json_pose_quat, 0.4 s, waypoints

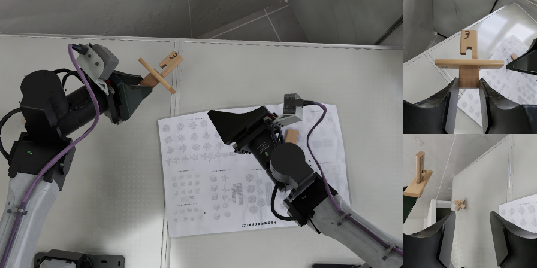R 330 10 162, 80 57 -22, 5 -42 -91, 48. L 369 163 239, 63 -73 -28, -68 -69 27, 27. Camera 146 42 1028, 17 1 -99, 4 -100 0
{"right": {"position": [0.330, 0.010, 0.162], "rotation": [0.491, -0.749, 0.221, -0.386], "gripper": 0.048}, "left": {"position": [0.369, 0.163, 0.239], "rotation": [0.324, 0.768, -0.227, 0.503], "gripper": 0.027}}

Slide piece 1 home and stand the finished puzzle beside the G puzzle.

{"right": {"position": [0.310, -0.051, 0.130], "rotation": [0.311, -0.781, 0.209, -0.500]}, "left": {"position": [0.362, 0.139, 0.227], "rotation": [0.461, 0.771, -0.088, 0.431], "gripper": 0.000}}
